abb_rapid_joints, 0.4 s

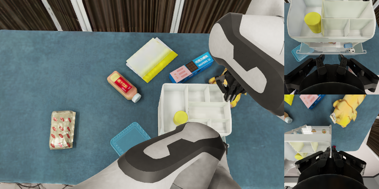R joints 13 1 -14 -123 -2 103 -50, 445 -267 241, -35 -2 -94, 7 -100 0, 5. L joints -28 2 -35 -141 51 144 -154, 279 -173 157, 47 3 -88, 7 -100 0, 53. Camera 184 -22 852, 37 4 -93, 9 -100 -1
T_ROB_R: MoveAbsJ [12.7,0.7,-14.0,-123.1,-1.7,103.3,-49.8], vmax, fine, tool0;
T_ROB_R: g_MoveTo 4.9;
T_ROB_L: MoveAbsJ [-27.6,2.5,-35.4,-141.2,51.0,144.0,-153.8], vmax, fine, tool0;
T_ROB_L: g_MoveTo 52.8;

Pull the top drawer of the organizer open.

T_ROB_R: MoveAbsJ [12.8,0.7,-14.1,-123.1,-1.7,103.3,-49.8], vmax, fine, tool0;
T_ROB_R: g_MoveTo 0.0;
T_ROB_L: MoveAbsJ [-28.6,1.0,-36.8,-142.5,47.9,143.6,-153.6], vmax, fine, tool0;
T_ROB_L: g_MoveTo 84.9;
